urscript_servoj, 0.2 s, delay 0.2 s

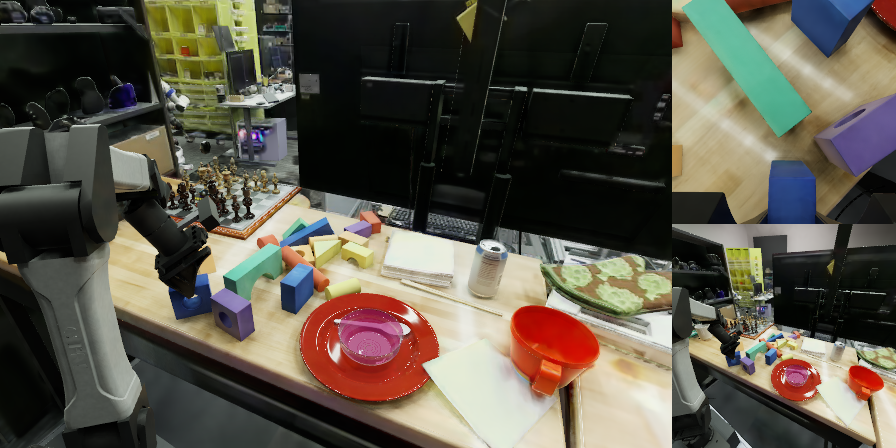R joints 41 103 78 -61 27 80, 279 191 69, 34 -31 -89, -65 -76 2, 33. Camera -88 -338 537, 77 41 -49, 47 -88 1
servoj([0.7177, 1.8007, 1.3539, -1.0594, 0.4749, 1.4017])
rq_move(142)

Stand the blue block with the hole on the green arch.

servoj([0.6987, 1.4428, 1.2683, -1.0316, 0.4038, 1.1120])
rq_move(255)
